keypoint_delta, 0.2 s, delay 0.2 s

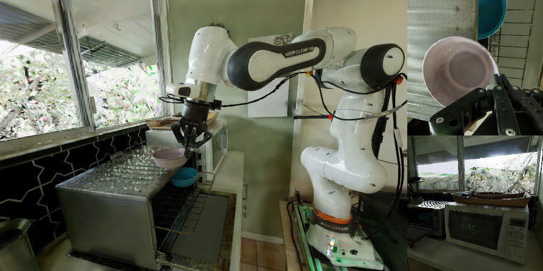R -58 163 469, -25 97 7, 93 26 -24, 4. Camera 476, -1 22 97, 100 4 0

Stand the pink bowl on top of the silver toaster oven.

R453510518499499498490497500
